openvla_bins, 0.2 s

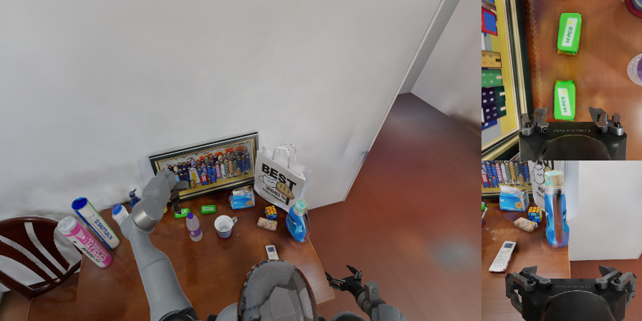R 409 465 1099, -22 -18 96, 96 -19 18, 102. L -336 260 1409, 4 56 83, 21 81 -55, 71. Camera 1297, -2 -68 -73

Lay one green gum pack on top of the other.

128 128 128 128 128 128 255 127 128 131 128 127 130 176
